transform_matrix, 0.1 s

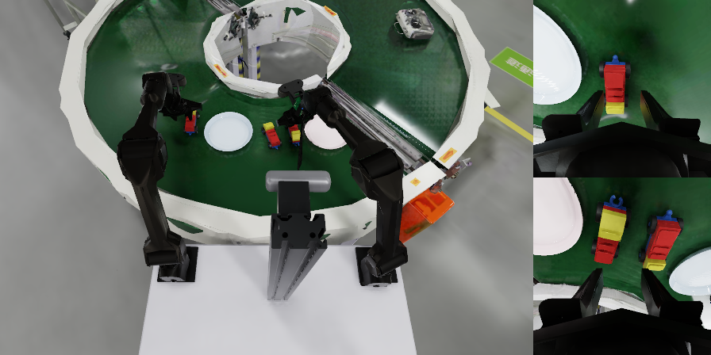R 465 -51 112, 39 20 -90, -47 88 0, 42. L 488 333 84, 27 0 -96, -6 100 -2, 45. Camera -191 30 936, 47 0 -88, 3 -100 1
right matrix: -0.792 -0.468 0.392 0.465 -0.422 0.884 0.203 -0.051 -0.441 -0.005 -0.897 0.112; gripper: 0.042
left matrix: -0.960 -0.064 0.272 0.488 -0.066 0.998 0.002 0.333 -0.272 -0.016 -0.962 0.084; gripper: 0.045

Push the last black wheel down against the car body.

right matrix: -0.792 -0.468 0.392 0.465 -0.422 0.884 0.203 -0.051 -0.442 -0.005 -0.897 0.112
left matrix: -0.939 -0.119 0.322 0.469 -0.114 0.993 0.033 0.351 -0.324 -0.006 -0.946 0.092; gripper: 0.046
